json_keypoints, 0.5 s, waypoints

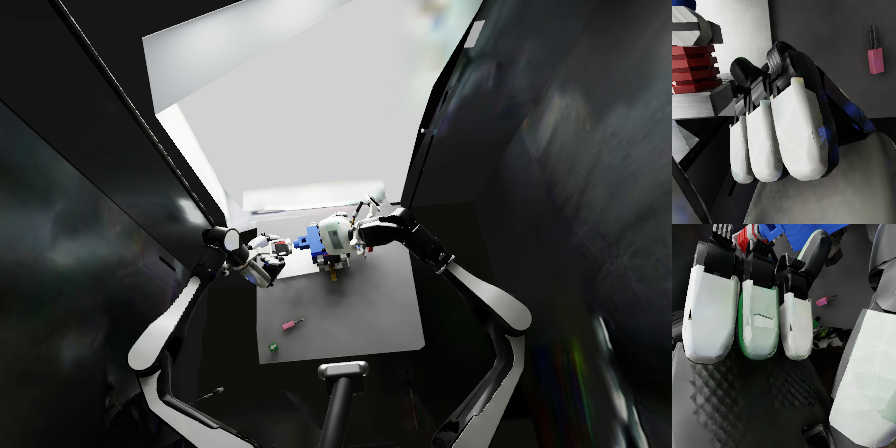R 501 -20 212, -10 -17 -98, -4 -98 17, 32, tips 47 98 70, 52 43 77, 23 78 2, 36 76 -13, 48 75 -28. L 496 180 139, 74 -17 -65, -67 -11 -74, 48, tips 29 -113 67, 35 -43 73, 9 -85 -1, 27 -83 -16, 40 -82 -29. Camera 74 8 1189, 43 0 -90, -4 -100 -2
{"right": {"points": [512.8, 0.4, 329.5, 502.5, 5.9, 207.3, 500.3, -45.3, 216.3], "thumb": [47.1, 97.7, 70.3], "index": [52.4, 43.0, 76.7], "middle": [22.7, 77.7, 1.7], "ring": [36.1, 75.7, -13.4], "little": [48.4, 74.8, -28.5]}, "left": {"points": [407.5, 200.3, 217.2, 473.7, 176.0, 114.4, 519.0, 183.1, 164.1], "thumb": [29.3, -112.5, 66.5], "index": [34.6, -43.1, 72.9], "middle": [9.4, -85.1, -1.2], "ring": [26.6, -82.7, -16.3], "little": [39.6, -81.6, -28.6]}}

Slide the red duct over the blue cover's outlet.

{"right": {"points": [512.8, 0.5, 329.5, 502.6, 8.8, 206.7, 500.3, -48.3, 216.8], "thumb": [47.1, 97.3, 70.2], "index": [52.4, 43.8, 76.5], "little": [48.4, 74.8, -28.4]}, "left": {"points": [421.0, 196.7, 205.4, 484.3, 171.2, 100.0, 534.2, 179.3, 153.9], "thumb": [29.3, -111.8, 66.5], "index": [34.6, -43.8, 72.7]}}
